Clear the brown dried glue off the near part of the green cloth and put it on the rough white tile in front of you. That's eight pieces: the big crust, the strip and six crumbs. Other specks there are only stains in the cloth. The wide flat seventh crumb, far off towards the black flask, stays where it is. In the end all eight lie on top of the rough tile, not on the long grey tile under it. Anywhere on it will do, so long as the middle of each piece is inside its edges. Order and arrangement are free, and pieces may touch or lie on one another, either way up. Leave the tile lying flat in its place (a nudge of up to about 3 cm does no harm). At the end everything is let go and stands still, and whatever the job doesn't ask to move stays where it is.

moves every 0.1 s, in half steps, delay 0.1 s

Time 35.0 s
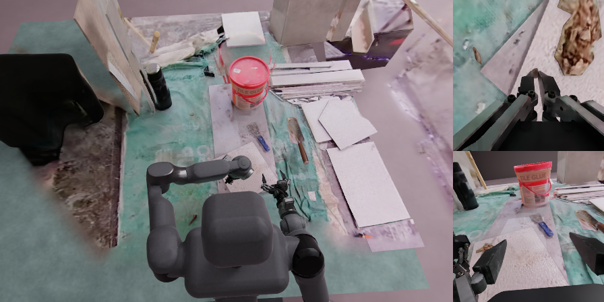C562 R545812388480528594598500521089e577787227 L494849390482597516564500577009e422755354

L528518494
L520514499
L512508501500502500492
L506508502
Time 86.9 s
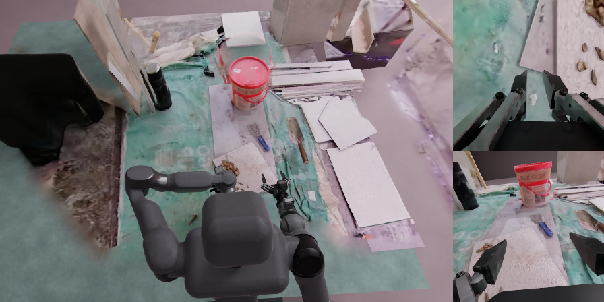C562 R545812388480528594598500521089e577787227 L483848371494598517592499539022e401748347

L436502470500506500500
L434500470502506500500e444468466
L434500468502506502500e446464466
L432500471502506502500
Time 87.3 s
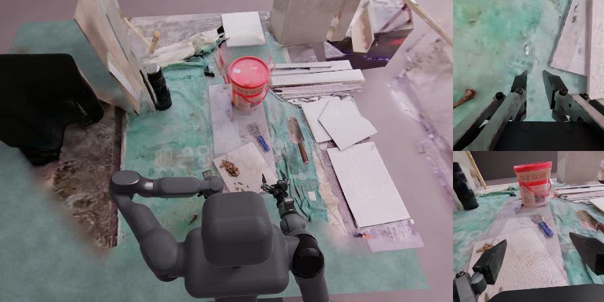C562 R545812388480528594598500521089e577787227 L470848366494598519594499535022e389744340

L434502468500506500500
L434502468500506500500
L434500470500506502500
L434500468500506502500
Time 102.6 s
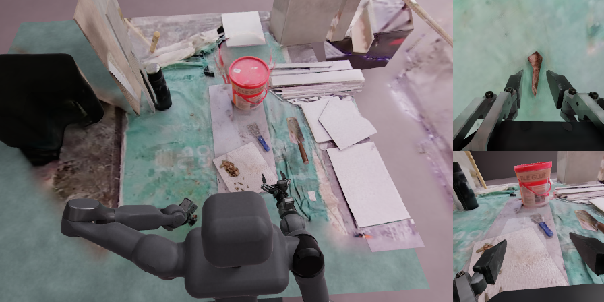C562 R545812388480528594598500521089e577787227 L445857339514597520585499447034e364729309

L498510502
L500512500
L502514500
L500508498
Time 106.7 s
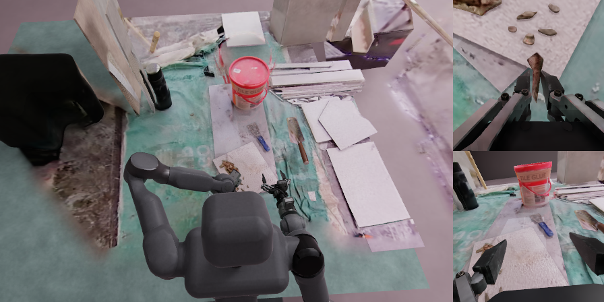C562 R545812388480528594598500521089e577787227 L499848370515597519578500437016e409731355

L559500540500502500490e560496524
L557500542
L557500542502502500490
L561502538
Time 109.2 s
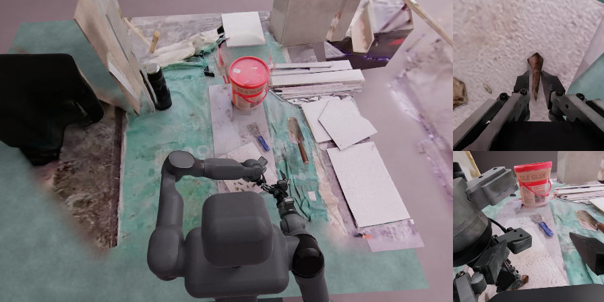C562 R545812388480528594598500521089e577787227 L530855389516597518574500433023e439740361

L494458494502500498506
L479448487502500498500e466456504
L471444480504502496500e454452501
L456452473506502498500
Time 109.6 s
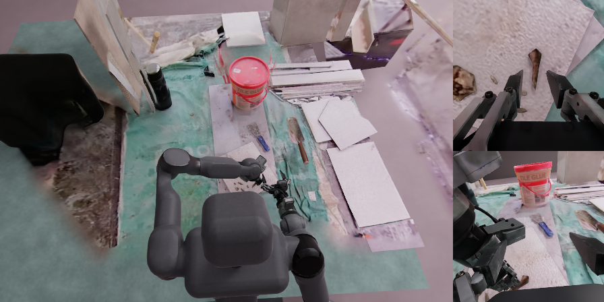C562 R545812388480528594598500521089e577787227 L528847388518597519575500433034e434735361

L454460465504502496500
L453466461504502496500
L449468463504500496500
L449472459504502496500
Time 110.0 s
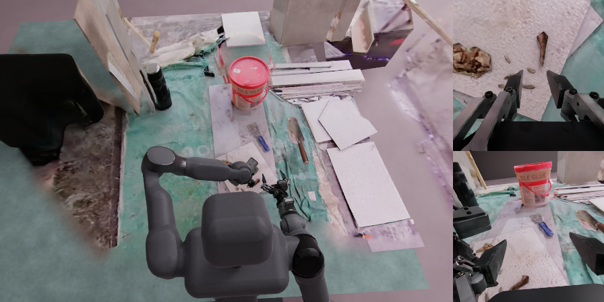C562 R545812388480528594598500521089e577787227 L518839383520595523575500434034e422728360

L445474460e441466480
L445476458504502496500e442466478
L449480463
L466490468
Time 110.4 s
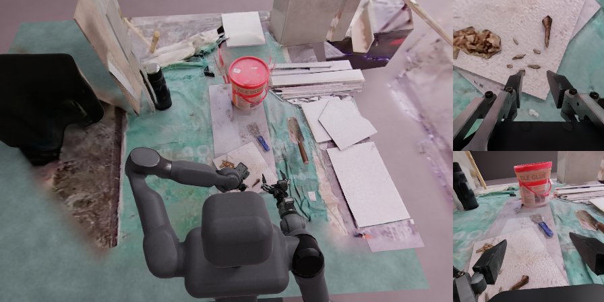C562 R545812388480528594598500521089e577787227 L508834376523594526574500433034e410723356

L474490476502500498500
L471490480
L470494478e475476486
L479492483502500498500e483476489
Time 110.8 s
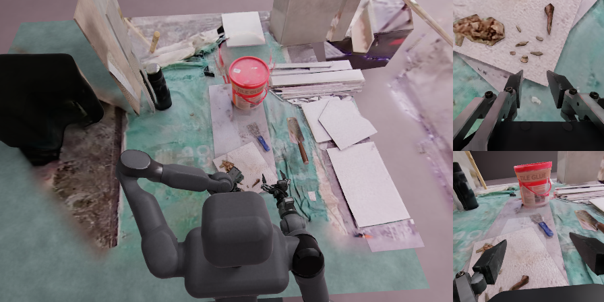C562 R545812388480528594598500521089e577787227 L502832371524593527574500433034e403721352

L483494487
L485498487
L487498489
L485496489
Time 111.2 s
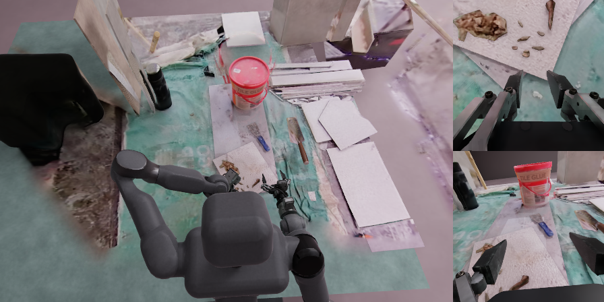C562 R545812388480528594598500521089e577787227 L499831369525593528574500433034e400718351

L485496489
L485496491
L489498491
L496500494e500486498
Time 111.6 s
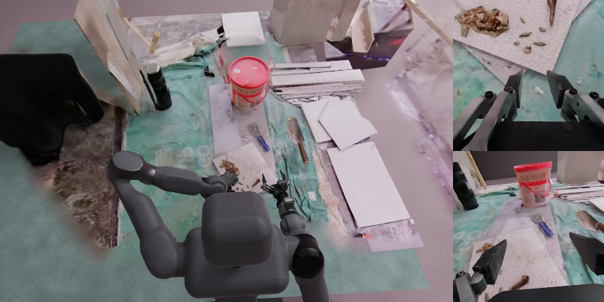C562 R545812388480528594598500521089e577787227 L497830368525593528575500433034e398717349

L498500496e502488500
hold
L500500496
L500500496
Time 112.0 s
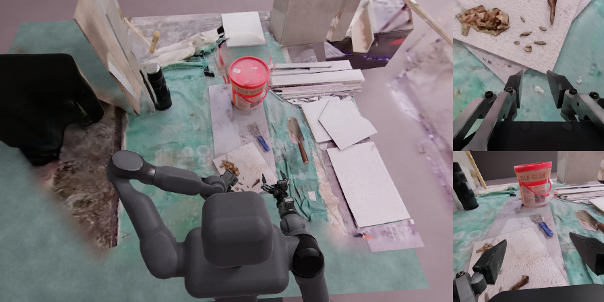C562 R545812388480528594598500521089e577787227 L496830368525593528575500433034e398716349

hold
hold
hold
hold
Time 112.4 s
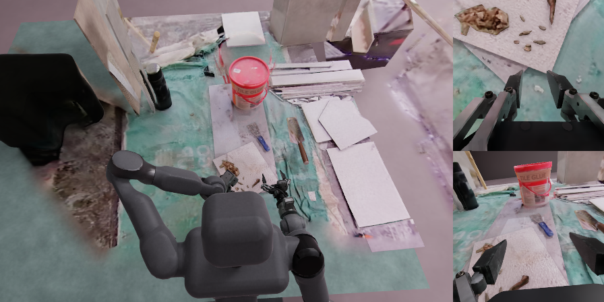C562 R545812388480528594598500521089e577787227 L496830368525593528574500433034e398716349

hold
hold
hold
hold
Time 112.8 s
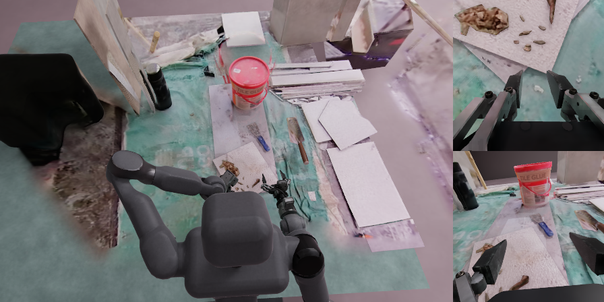C562 R545812388480528594598500521089e577787227 L496830367525593528574500433034e398716349

hold
hold
hold
hold
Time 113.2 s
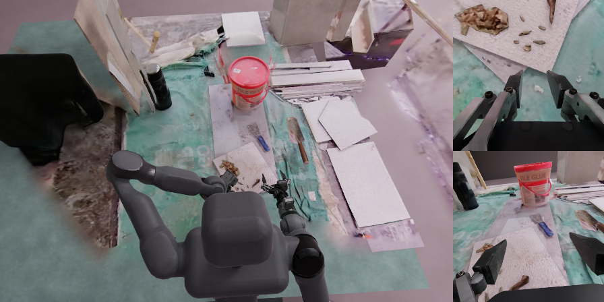C562 R545812388480528594598500521089e577787227 L496830367525593528574500433034e398716349

done
